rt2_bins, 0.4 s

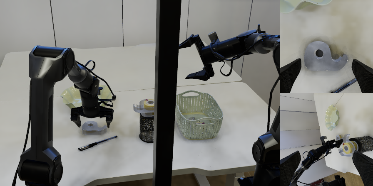R 331 -133 292, 45 78 -43, -16 -40 -90, 99. L 386 178 40, 34 -5 -94, -16 -99 0, 99. Camera -709 145 737, 88 -11 -47, -12 -99 0

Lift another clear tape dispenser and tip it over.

0 128 128 128 128 128 128 0 132 128 115 128 128 128 0
